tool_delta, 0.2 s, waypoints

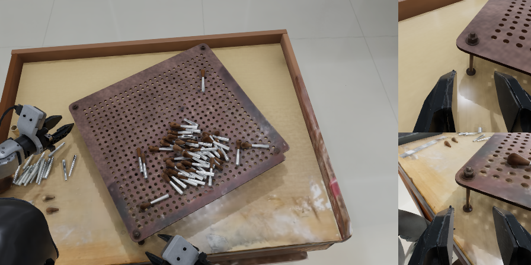R -88 737 174, -80 33 51, 53 0 85, 35. L -333 735 473, 50 36 79, 85 0 -53, 35. Camera 788, 0 86 52, 100 0 0

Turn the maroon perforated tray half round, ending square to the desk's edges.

R490498522500498500501 L489498529501495499501
